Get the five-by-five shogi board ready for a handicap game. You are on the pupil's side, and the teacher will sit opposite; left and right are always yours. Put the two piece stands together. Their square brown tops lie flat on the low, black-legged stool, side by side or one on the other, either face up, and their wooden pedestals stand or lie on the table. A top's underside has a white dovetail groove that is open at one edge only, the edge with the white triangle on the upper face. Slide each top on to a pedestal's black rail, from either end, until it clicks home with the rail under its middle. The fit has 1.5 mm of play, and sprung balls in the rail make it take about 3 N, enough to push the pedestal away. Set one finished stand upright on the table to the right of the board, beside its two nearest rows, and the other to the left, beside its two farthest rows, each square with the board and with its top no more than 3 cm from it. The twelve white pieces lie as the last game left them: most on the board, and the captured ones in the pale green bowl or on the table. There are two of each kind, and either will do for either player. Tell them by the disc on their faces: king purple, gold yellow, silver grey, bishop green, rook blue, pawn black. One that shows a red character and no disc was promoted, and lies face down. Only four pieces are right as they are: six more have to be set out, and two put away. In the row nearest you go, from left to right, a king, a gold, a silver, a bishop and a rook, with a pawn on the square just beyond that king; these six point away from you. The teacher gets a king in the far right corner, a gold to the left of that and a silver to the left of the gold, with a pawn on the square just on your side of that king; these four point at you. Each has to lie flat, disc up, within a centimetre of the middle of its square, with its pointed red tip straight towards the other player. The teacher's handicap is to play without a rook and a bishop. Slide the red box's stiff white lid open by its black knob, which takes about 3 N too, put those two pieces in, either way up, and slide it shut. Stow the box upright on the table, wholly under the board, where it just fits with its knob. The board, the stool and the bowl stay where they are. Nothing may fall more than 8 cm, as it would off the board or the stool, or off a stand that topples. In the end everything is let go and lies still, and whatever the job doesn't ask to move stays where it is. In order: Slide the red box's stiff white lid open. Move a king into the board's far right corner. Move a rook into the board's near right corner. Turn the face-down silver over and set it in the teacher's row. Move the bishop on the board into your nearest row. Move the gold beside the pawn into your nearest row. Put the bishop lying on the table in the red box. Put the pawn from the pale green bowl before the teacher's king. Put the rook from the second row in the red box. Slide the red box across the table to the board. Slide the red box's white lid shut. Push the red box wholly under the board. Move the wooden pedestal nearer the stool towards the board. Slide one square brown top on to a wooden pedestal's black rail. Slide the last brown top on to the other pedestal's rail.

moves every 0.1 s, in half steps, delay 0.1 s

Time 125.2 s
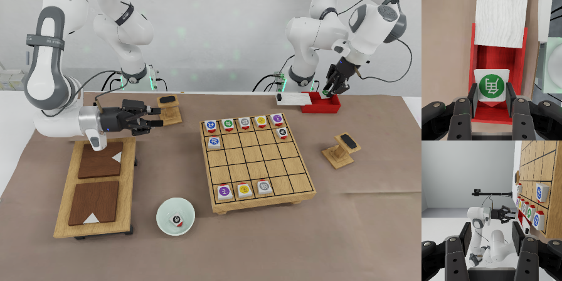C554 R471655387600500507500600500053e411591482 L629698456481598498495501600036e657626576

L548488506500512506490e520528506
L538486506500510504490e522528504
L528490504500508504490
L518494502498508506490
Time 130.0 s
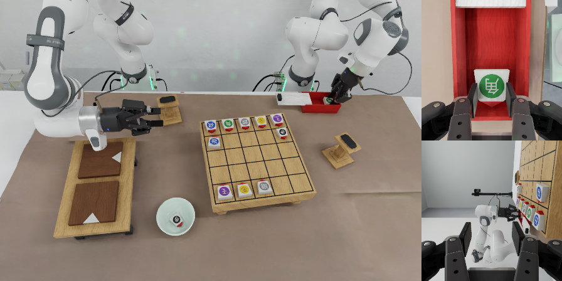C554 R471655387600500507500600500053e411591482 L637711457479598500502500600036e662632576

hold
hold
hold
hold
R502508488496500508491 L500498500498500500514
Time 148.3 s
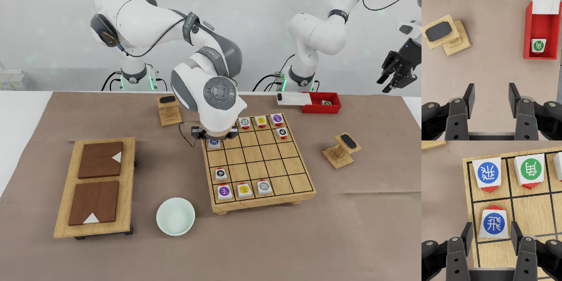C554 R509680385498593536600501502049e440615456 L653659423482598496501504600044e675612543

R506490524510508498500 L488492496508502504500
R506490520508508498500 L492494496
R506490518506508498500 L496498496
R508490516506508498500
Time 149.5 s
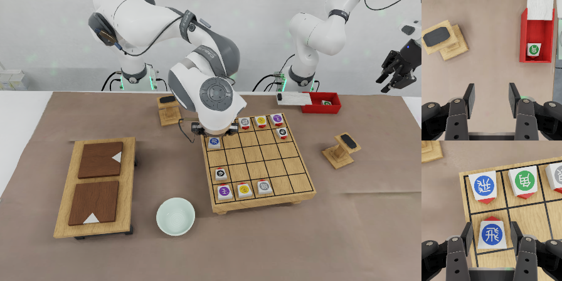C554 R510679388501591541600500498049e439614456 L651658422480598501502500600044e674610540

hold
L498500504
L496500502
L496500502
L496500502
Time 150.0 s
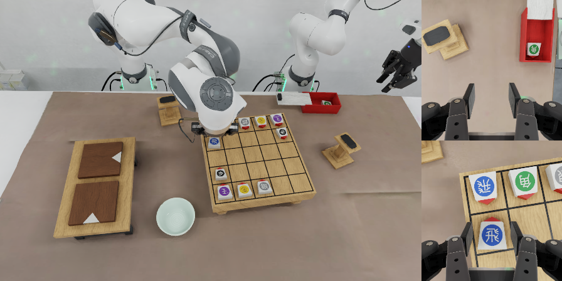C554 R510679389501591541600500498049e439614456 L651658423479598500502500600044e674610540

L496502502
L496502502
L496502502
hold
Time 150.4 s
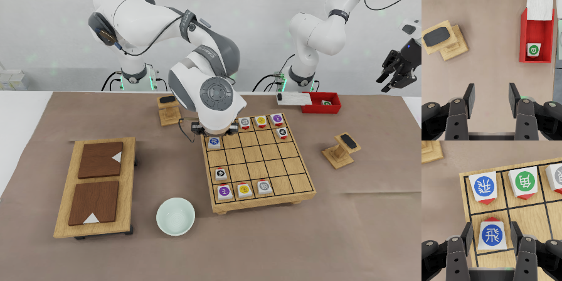C554 R510679389501591541600500498049e439614456 L651658423479598500502500600044e675610540

hold
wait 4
R500516498
R500528498
R500540498
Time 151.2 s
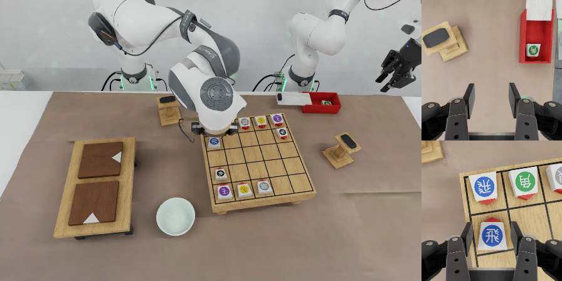C554 R510680389501591541600500498049e439614456 L651658423479598500502500600044e675611540

R502548494
R502536494
R502524492
R502512490
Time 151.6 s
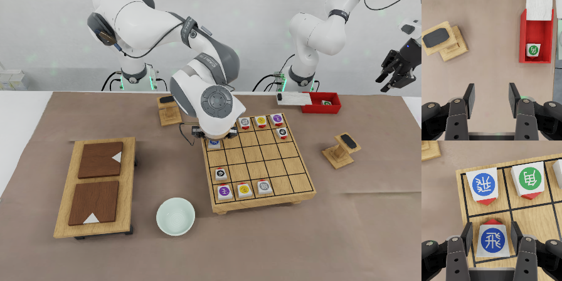C554 R510685390501591542600500498049e438614456 L651658423479598500502500600044e675611540

R502506490
R502504490
R502504490
R502504492498498500460
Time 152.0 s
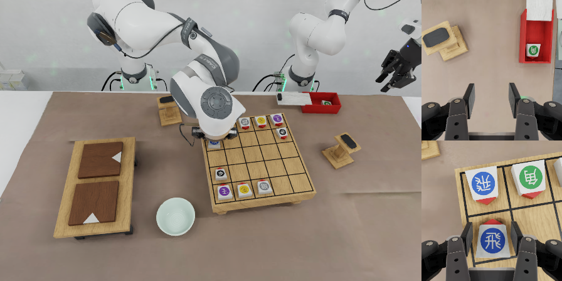C554 R510685389501591541600500497049e438614456 L651658423479598500502500600044e675611540

R500504494498498500460
R500504494500498500460
R500504496500498500465
R500504496500498500465
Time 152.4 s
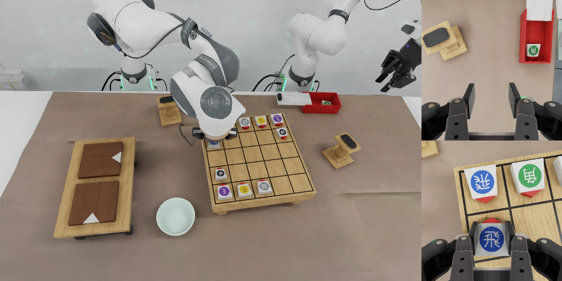C554 R510685389501591541600500497035e438614456 L651658423479598500502500600044e675611540

R500504496500498500465
R500504496
R500504496
R500504496
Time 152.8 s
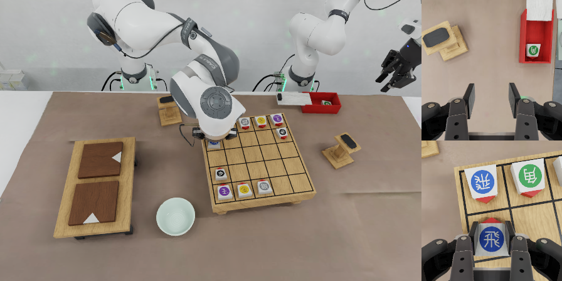C554 R510685389501591541600500498035e438614456 L651658423479598500502500600044e675611540

R500504496
R500478496
R500452496
R526440512498508502490
R552436530498516502490
R558448538498520502490
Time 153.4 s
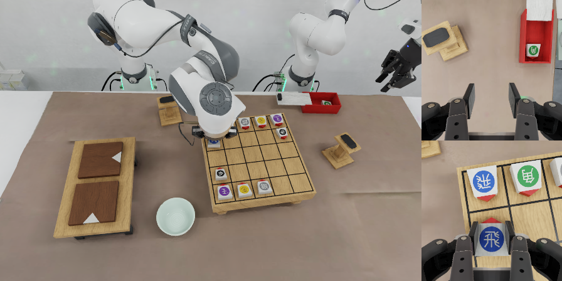C554 R511682388502592540600499497035e439614456 L651658423479598500502500600044e675611540

R568460552500526502490
R576468558500532502490
R582476562498536502490
R562482556500528502490
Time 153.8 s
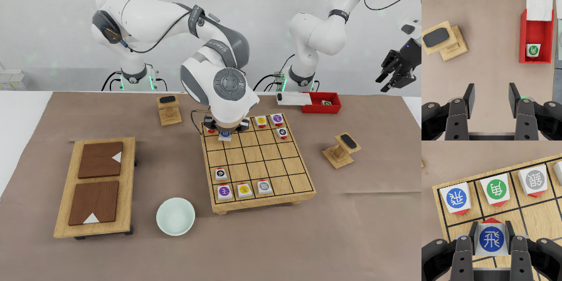C554 R521678392505592538599500487035e442613458 L651658423479598500502500600044e675611540

R560484560498528502490
R564482564500532502490
R574482570498536502490
R556482562500528502490
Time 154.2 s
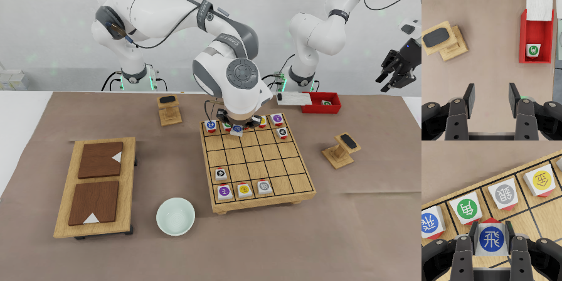C554 R531678398509593535597500474035e444611461 L651658423479598500502500600044e675611540

R558482564500528502490
R562482566500532502490
R574484570498536502490
R556484562500528502490
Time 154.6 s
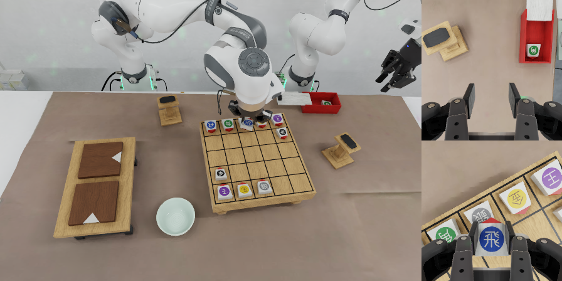C554 R541678404512594532593501462035e446609464 L651658423479598500502500600044e675611540

R558484564500528502490
R562482564500532502490
R572482568500536500490
R554484560500530500490
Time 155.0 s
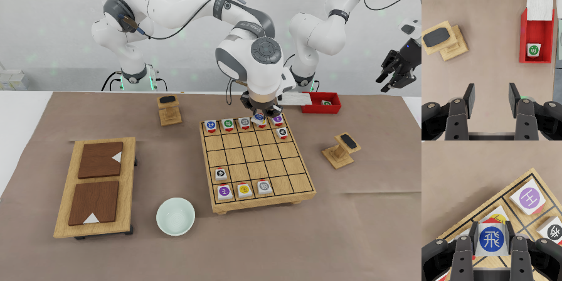C554 R552678410515595528587501451035e449608467 L651658423479598500502500600044e675611540

R556484562500530500490
R558484562500532502490
R568484566500536502490
R552484556500528502490
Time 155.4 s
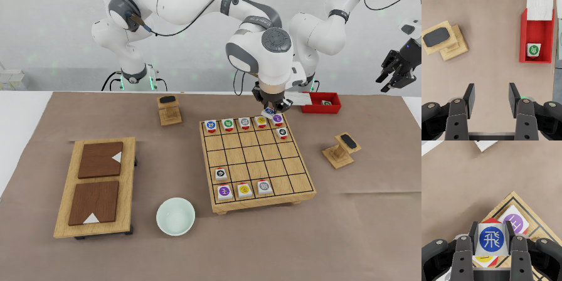C554 R562678417519595525580500440035e452608469 L651658423479598500502500600044e675611540

R554486554500530502490
R556488550498532502490
R566490554498536502490
R552490544498528502490
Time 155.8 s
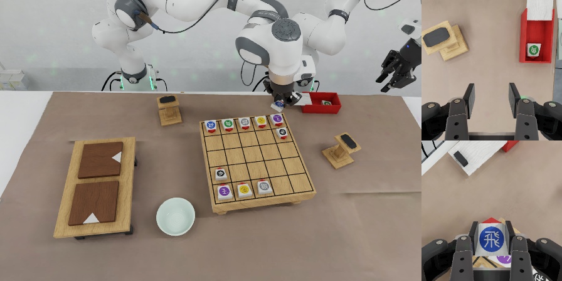C554 R572677424522595523572500430035e455608472 L651658423479598500502500600044e675611540

R556492546498528500490
R562492544498532500490
R572494546498536500490
R558494538500528500490
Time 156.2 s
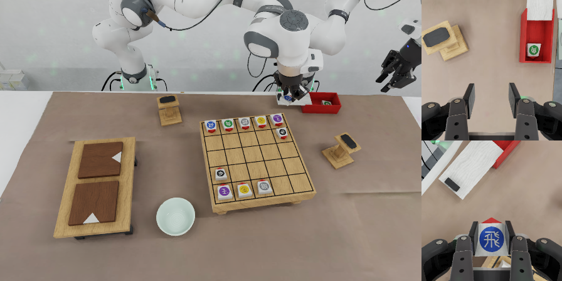C554 R581677431525595519562499422035e459608475 L651658423479598500502500600044e675611540

R564494540500528500490
R572492538500532498490
R586492540500536496490
R572492534502530496490
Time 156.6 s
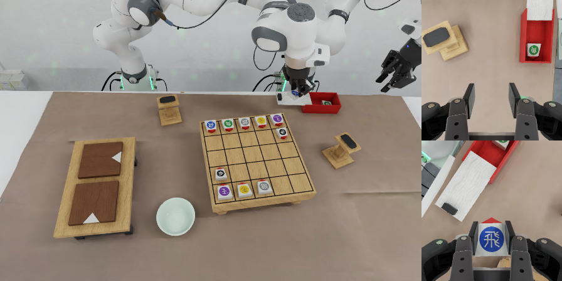C554 R590677438528595515552499414035e463609478 L651658423479598500502500600044e675611540

R574496536502530496490
R578496536502532496490
R588498540502536496490
R572496532502530496490
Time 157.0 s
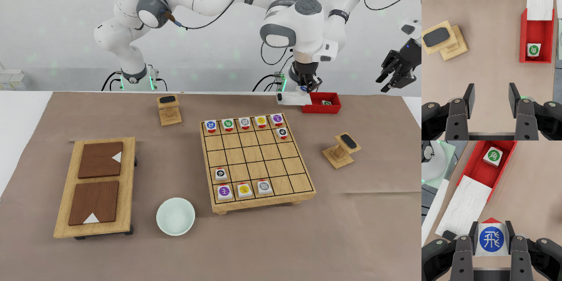C554 R600678444531594511540498408035e468612480 L651658423479598500502500600044e675611540

R574508532502530496490
R574520530504534494490
R580530534504538492490
R564522526502532494490
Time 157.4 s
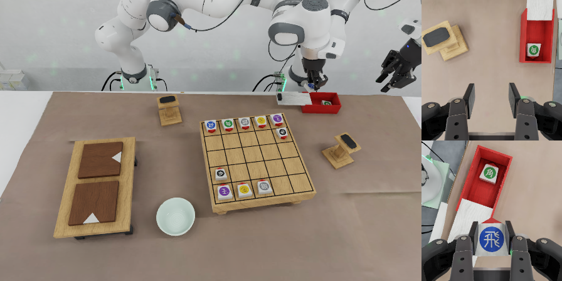C554 R610681450533594508528498404035e474617483 L651658423479598500502501600044e675611540

R560532526502530494490
R558538524504532492490
R558542524504534492490
R548534518504528494490
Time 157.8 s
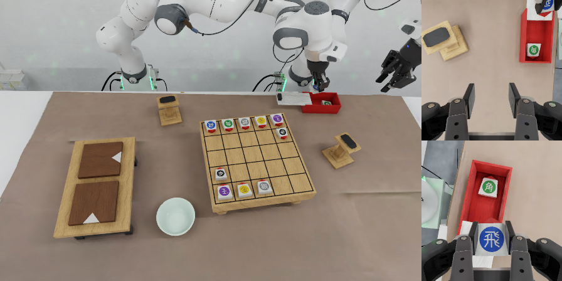C554 R617688454536593504515498401035e479621485 L651658423479598500502501600044e675611540

R544530516504524494490
R538524512504522494490
R534520508502522494490
R530516508502520494490
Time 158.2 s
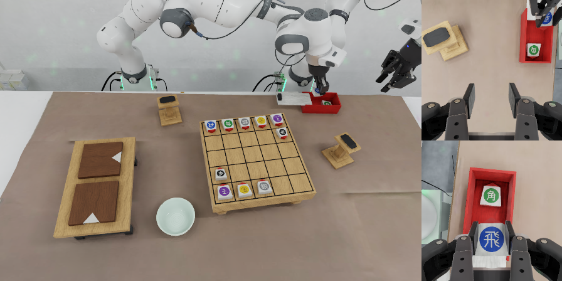C554 R622695457538593502506499400035e482625487 L651658423479598500502501600044e675611540

R526508506502516494490
R522506504502514496490
R516504500502512496490
R514506500502510496490
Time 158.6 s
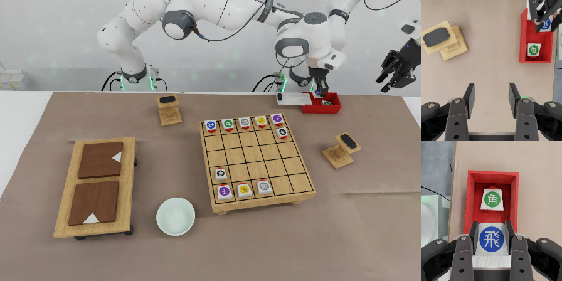C554 R624698458539592500502499400035e483627487 L651658423479598500502501600044e675611540

R514508500502510496490
R512510502502510498490
R512506502502508498490
R512500502502508498490
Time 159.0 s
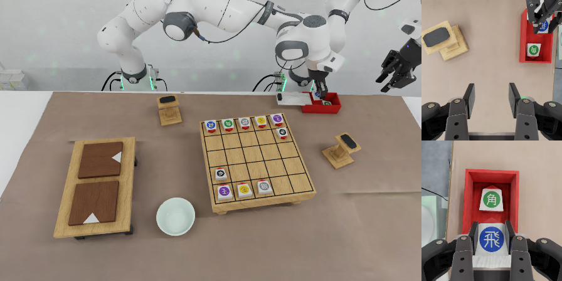C554 R625701458539592500501499400035e484628487 L651658423479598500502501600044e675611540

R512494502502508496490
R512490500502508496490
R512488500502508496490
R512490500502508496490
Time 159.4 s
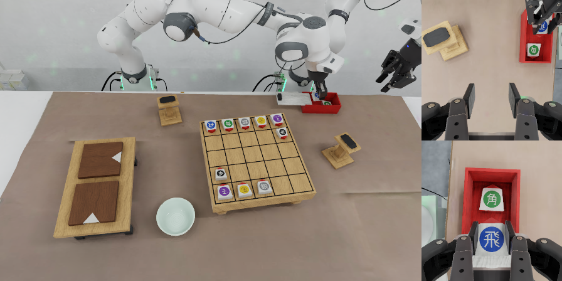C554 R625702458539592500501500400035e484629487 L651658423479598500502501600044e675611540

R510492502502508498490
R508494504
R506498504
hold
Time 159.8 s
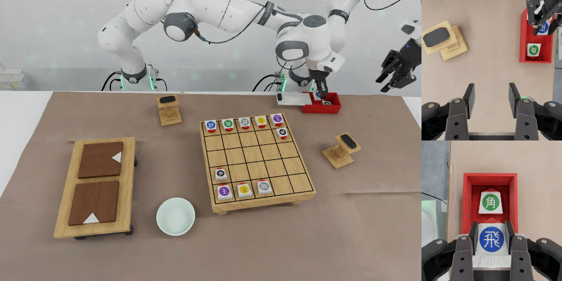C554 R626701458540592499498500400035e484629487 L651658423479598500502501600044e675611540

hold
hold
hold
R498498502
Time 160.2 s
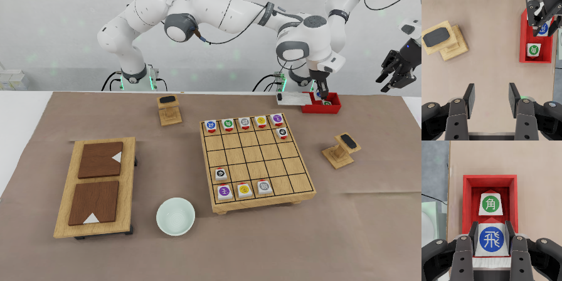C554 R626701458540591499497500400035e485630487 L651658423479598500502501600044e675611540

R496498502
R496498500
R496500500
R496500500
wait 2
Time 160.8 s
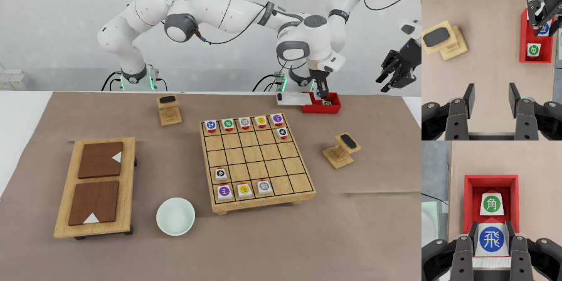C554 R626701458540592499497500400035e485630487 L651658423479598500502501600044e675611540

R498514498
R498528498
R498526500
R500532500
R500530500
R502528500
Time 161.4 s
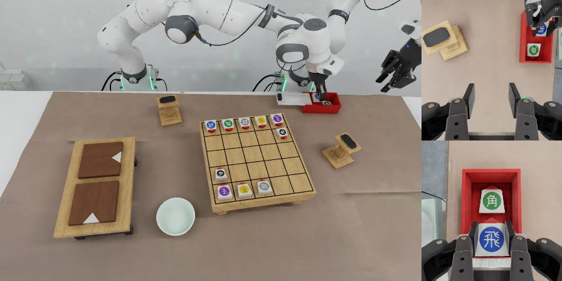C554 R626704458539592500497501400035e485631487 L651658423479598500502501600044e675611540

R502522500
R502522500
R502520500
R502522500
